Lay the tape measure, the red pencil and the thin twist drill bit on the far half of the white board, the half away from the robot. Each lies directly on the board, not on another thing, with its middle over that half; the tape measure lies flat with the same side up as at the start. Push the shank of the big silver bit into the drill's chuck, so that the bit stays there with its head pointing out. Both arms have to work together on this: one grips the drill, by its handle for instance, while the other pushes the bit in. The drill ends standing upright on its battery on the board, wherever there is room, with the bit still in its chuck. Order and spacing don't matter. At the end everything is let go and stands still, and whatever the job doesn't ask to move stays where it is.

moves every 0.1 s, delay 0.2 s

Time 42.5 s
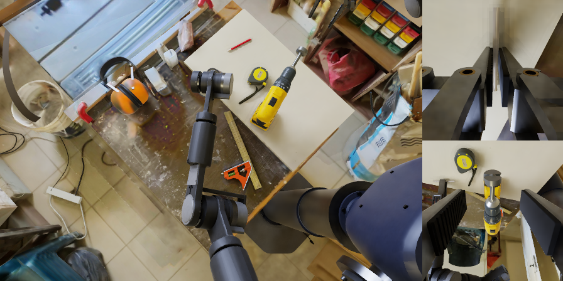C578 R578700375474586456586499449054e643687383 L510768355521592534454540421005e493686245

hold
hold
L500500500500501500518
L500500500500500500518
L500500501500500500515
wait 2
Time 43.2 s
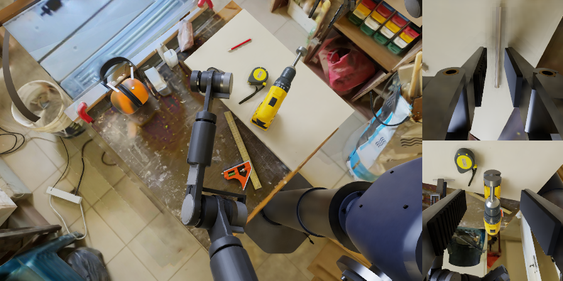C578 R578700375474586456586499449054e643687383 L510767356521591535454541421019e493686245

hold
hold
L498492497
L497485494
L493477495
L491471496
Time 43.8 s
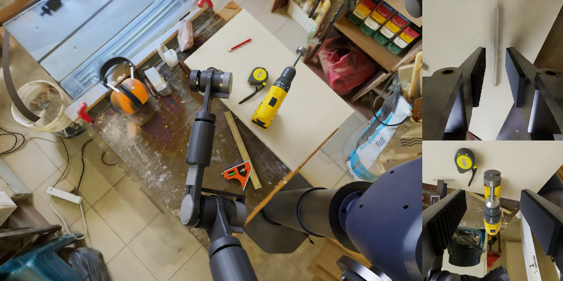C578 R578700375474586456586499449054e643687383 L509765355521592534453540421020e492685245

L488460503
L485453508
L487459509
L491471508
L496486504e492487502
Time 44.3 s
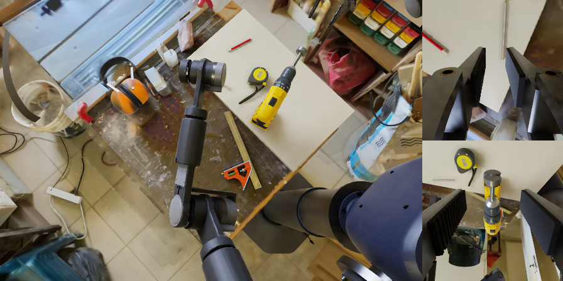C578 R578700375474586456586499449054e643687383 L504748355521592534453540421020e487680245

L499496501e493494499
L497499500
hold
hold
hold
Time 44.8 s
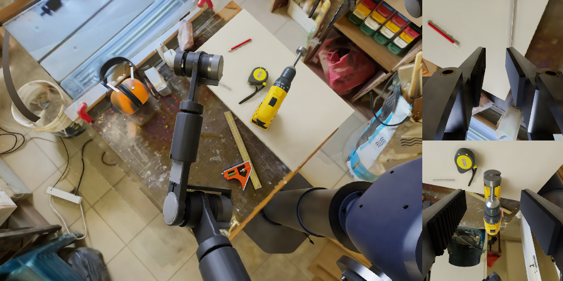C578 R578700375474586456586499449054e643687383 L503742356521592534453540421020e484675246

hold
hold
hold
hold
hold
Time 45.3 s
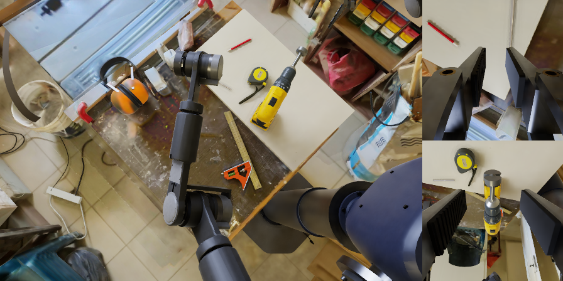C578 R578700375474586456586499449054e643687383 L503742356521592534453540421020e484675246

hold
hold
hold
hold
hold
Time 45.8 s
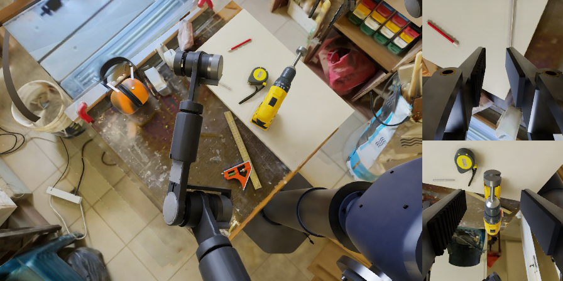C578 R578700375474586456586499449054e643687383 L503742356521592534453540421020e484675246

hold
hold
hold
hold
hold
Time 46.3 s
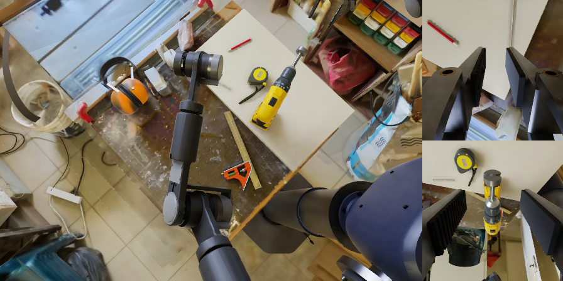C578 R578700375474586456586499449054e643687383 L502742356521592534453540421020e484675246

done
